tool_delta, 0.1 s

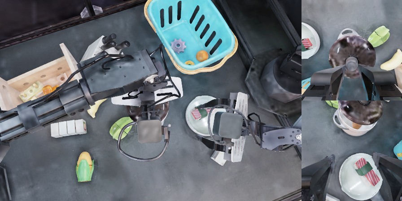R 133 595 113, -70 67 25, 14 -22 97, 63. L -3 583 170, 1 100 1, -99 1 -10, 26. Camera 704, 1 96 27, 100 -1 0

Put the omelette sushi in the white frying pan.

R489486482510479474501 L498500515499500500474
